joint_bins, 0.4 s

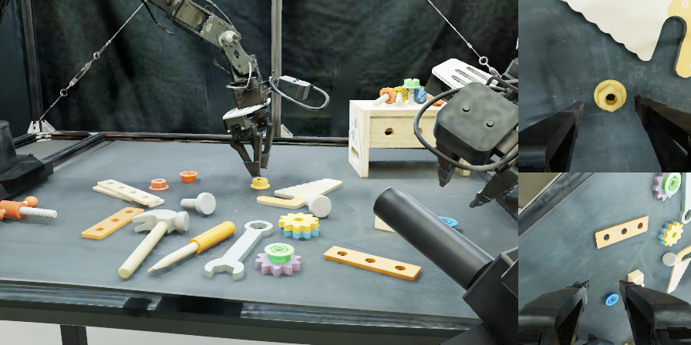R joints 64 9 19 -25 78 20, -243 -256 114, 41 26 -88, 49 74 45, 29. L joints 13 25 7 -8 43 26, 92 -5 36, -3 -26 -96, -99 14 0, 44. Camera -755 -118 270, 95 13 -27, 13 -99 0

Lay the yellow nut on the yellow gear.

128 128 128 128 128 128 116 128 133 129 127 122 129 179
